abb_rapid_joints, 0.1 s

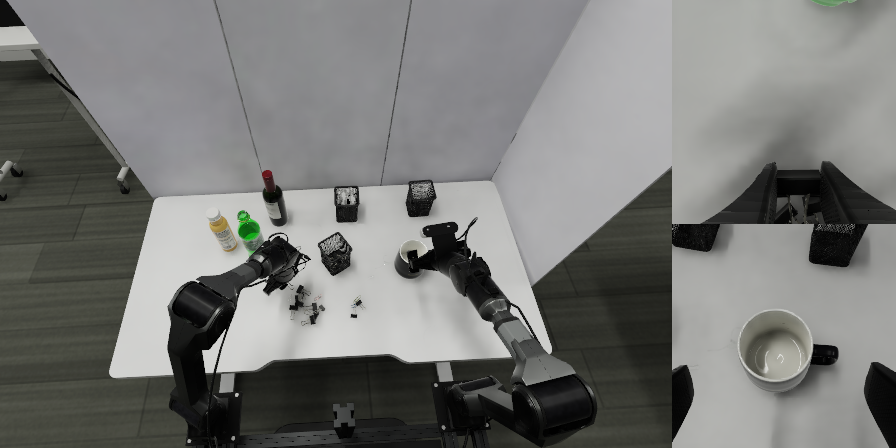R joints 12 74 -46 -4 28 2, 334 -248 200, 64 12 -75, 18 -98 -1, 99. L joints -32 112 -71 13 50 -91, 332 145 56, 11 12 -99, 78 -63 1, 23. Camera -95 -14 1040, 53 0 -85, -3 -100 -2
T_ROB_R: MoveAbsJ [12.1,73.9,-45.9,-3.9,27.7,2.4], vmax, fine, tool0;
T_ROB_R: g_MoveTo 98.6;
T_ROB_L: MoveAbsJ [-31.9,111.9,-70.5,13.1,50.5,-91.1], vmax, fine, tool0;
T_ROB_L: g_MoveTo 23.3;

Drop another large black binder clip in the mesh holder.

T_ROB_R: g_MoveTo 99.4;
T_ROB_L: MoveAbsJ [-31.8,110.0,-73.0,11.8,55.0,-88.8], vmax, fine, tool0;
T_ROB_L: g_MoveTo 15.7;
